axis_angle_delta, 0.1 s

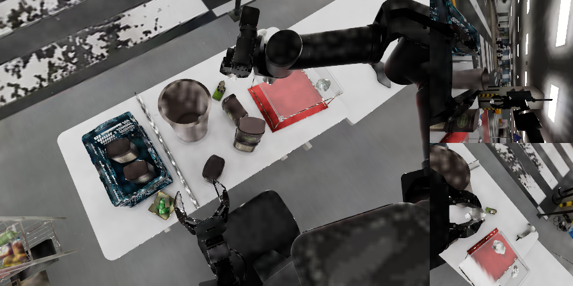R 574 -203 271, 33 -16 -93, -67 -73 -11, 34. L 317 106 293, 97 -23 5, -22 -97 -5, 97. Camera 208 104 956, 25 -16 -95, -54 -84 0

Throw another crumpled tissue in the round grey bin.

right position: 0.6 3.7 0.6; rotation: -0.17 -0.05 0.98 4.1; gripper: 0.0
